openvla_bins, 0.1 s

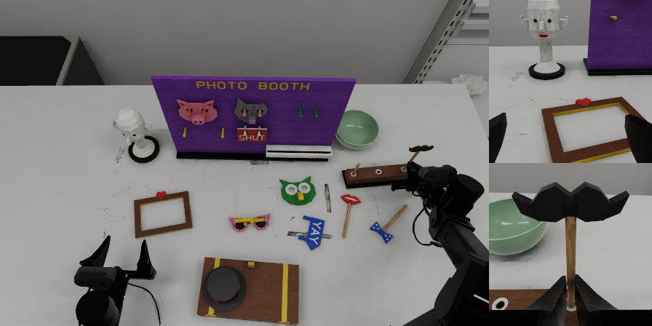R 461 7 942, -9 -63 77, 100 -8 5, 6. L -287 194 824, 5 -81 59, 100 3 -5, 88. Camera 908, -1 -49 -87

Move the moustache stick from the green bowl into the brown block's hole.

128 128 128 127 128 128 0 128 128 128 128 128 128 255
